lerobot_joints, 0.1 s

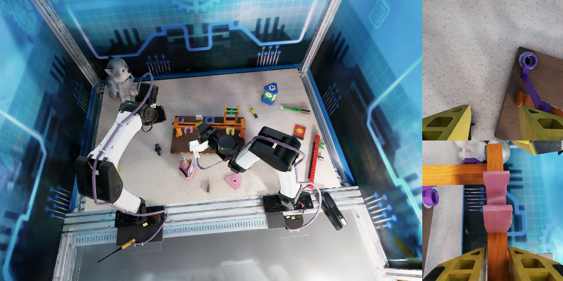R joints 51 111 36 75 15 -90, 328 37 146, 80 60 0, 1 0 100, 14. L joints -18 89 76 -49 -8 -26, 371 209 180, 49 -1 -87, 15 -98 9, 36. Camera -185 9 982, 46 -2 -89, -9 -100 -2
{"right_j1.pos": 51.2, "right_j2.pos": 111.3, "right_j3.pos": 35.8, "right_j4.pos": 75.3, "right_j5.pos": 14.8, "right_j6.pos": -89.7, "right_grip.pos": 15, "left_j1.pos": -18.0, "left_j2.pos": 88.9, "left_j3.pos": 76.1, "left_j4.pos": -48.7, "left_j5.pos": -8.0, "left_j6.pos": -26.2, "left_grip.pos": 39}

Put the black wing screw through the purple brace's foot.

{"right_j1.pos": 50.7, "right_j2.pos": 110.8, "right_j3.pos": 36.3, "right_j4.pos": 73.6, "right_j5.pos": 14.2, "right_j6.pos": -89.0, "right_grip.pos": 0, "left_j1.pos": -18.9, "left_j2.pos": 76.9, "left_j3.pos": 61.2, "left_j4.pos": -37.0, "left_j5.pos": -13.0, "left_j6.pos": -31.7, "left_grip.pos": 39}
